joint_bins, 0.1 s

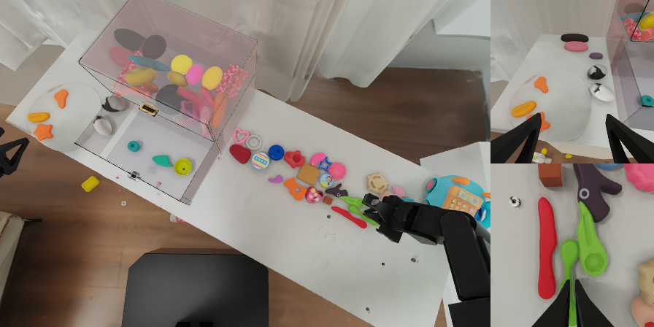R joints -52 70 76 -55 -29 62 6, 363 -543 22, 15 27 -95, 88 -48 0, 5. L joints 17 -34 9 87 41 -29 -50, 522 373 163, 83 -31 -46, -35 -94 0, 68. Camera 339 -188 686, 24 0 -97, 2 -100 1

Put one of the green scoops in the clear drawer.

128 128 128 129 130 128 126 12 128 128 128 128 128 128 128 177
